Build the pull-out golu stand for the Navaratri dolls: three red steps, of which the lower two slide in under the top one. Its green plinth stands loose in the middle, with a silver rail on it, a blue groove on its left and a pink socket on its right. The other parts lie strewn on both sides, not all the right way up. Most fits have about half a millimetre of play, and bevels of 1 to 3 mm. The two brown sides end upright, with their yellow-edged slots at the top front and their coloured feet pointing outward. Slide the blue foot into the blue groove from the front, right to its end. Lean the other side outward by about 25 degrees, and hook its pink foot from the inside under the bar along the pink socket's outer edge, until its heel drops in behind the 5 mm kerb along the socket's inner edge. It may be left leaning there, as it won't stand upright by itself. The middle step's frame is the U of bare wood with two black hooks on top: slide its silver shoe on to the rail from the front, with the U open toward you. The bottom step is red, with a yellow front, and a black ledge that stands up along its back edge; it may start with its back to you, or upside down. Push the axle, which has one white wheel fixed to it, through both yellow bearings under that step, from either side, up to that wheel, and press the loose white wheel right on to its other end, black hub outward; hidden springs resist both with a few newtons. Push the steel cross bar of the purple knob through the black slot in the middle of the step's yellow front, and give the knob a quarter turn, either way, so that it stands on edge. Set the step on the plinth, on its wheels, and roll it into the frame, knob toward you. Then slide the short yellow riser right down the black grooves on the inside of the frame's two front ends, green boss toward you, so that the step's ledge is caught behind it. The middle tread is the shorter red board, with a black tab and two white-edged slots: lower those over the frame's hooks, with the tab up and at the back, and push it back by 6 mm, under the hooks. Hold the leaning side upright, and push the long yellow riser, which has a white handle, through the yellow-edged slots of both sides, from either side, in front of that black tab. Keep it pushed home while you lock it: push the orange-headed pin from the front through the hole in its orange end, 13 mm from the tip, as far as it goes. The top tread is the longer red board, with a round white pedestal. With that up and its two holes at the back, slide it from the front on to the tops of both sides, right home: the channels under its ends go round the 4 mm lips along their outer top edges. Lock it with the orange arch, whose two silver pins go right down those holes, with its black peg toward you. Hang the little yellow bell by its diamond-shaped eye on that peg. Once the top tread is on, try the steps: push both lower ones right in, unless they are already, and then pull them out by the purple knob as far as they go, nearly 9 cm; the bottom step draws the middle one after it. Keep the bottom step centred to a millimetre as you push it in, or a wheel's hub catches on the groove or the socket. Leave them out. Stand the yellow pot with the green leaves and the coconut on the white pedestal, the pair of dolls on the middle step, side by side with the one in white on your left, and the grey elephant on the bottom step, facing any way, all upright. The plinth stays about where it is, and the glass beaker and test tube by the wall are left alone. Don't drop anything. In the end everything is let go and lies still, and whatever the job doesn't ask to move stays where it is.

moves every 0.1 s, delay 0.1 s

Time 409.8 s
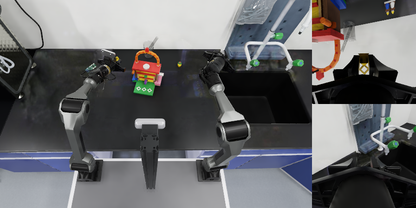C561 R592676412551541576579512440030 L451711439531543585407495536017

R502499500 L507508470493492505490
L509509468493491506490
L519507481495491503490
L527507494496491501490
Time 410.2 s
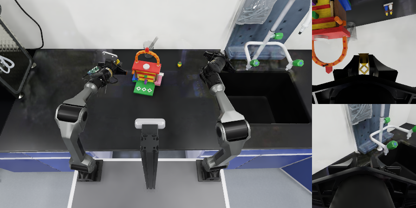C561 R592676412552541575579511440030 L456706430524545586405492530017

L534509502497492500490
L524511505497493500490
L525514507498494501490
L528517508498495502490
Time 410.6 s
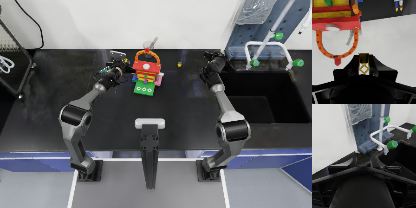C561 R592676412551541575579511440030 L468702429521544587403497525017

L534516509498495502490
L524516507498496503490
L524518507498496503490
L525519508498496503490
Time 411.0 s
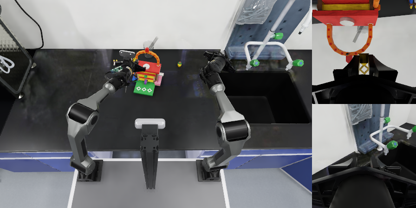C561 R592675412551541575579512440030 L480701430522542588403501523017

L528519508498496503490
L518520506497497504490
L513522507498497505490
L511523509498498506490
